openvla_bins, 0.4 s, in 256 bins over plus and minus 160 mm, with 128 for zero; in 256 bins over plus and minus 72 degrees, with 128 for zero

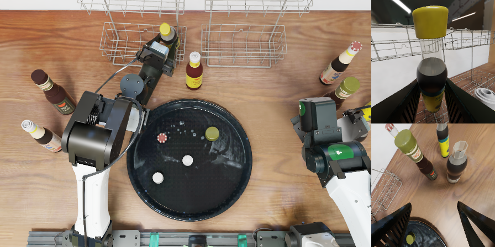R 323 19 748, 41 -19 89, 51 86 -5, 84. L -45 -230 830, 44 -89 7, 90 44 -1, 41. Camera 896, 0 -34 -94

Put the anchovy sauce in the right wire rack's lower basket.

142 152 169 136 177 121 234 130 122 154 126 128 128 0
